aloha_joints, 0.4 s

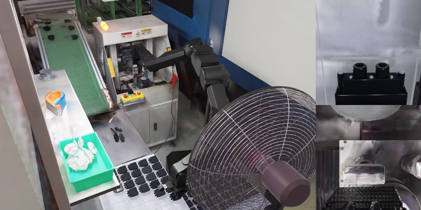R joints -62 22 -78 -54 56 2 67, 409 -710 167, 13 -40 -91, -95 -31 0, 48. L joints -5 -65 -6 62 70 -6 -68, 269 642 29, 3 -1 -100, 32 -95 2, 57. Camera 468 1565 1235, -9 -82 -56, -99 11 0
[-0.080, -1.130, -0.099, 1.082, 1.229, -0.098, -1.180, 0.57, -1.091, 0.387, -1.361, -0.946, 0.982, 0.030, 1.174, 0.48]

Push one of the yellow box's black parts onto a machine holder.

[-0.109, -1.160, -0.082, 1.109, 1.262, -0.087, -1.186, 0.64, -1.091, 0.387, -1.361, -0.946, 0.982, 0.030, 1.174, 0.37]
